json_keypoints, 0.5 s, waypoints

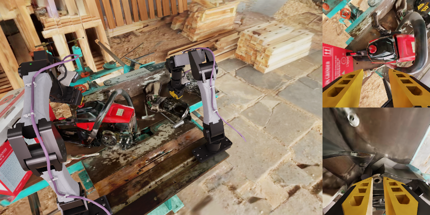R 391 -363 43, 1 -5 -100, -96 -28 0, 16. L 319 193 295, 38 -35 -86, -67 -75 1, 47. Camera -432 224 837, 65 -38 -66, -51 -86 0
{"right": {"points": [389.5, -357.2, 163.3, 408.5, -357.8, 43.4, 373.6, -367.9, 43.5]}, "left": {"points": [273.7, 234.3, 397.9, 296.9, 167.7, 295.2, 341.7, 217.9, 294.7]}}

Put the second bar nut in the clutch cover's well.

{"right": {"points": [338.4, -347.4, 207.3, 351.2, -350.1, 87.6, 332.0, -355.7, 87.4]}, "left": {"points": [273.9, 234.3, 397.9, 297.2, 168.0, 295.2, 341.4, 217.6, 294.7]}}
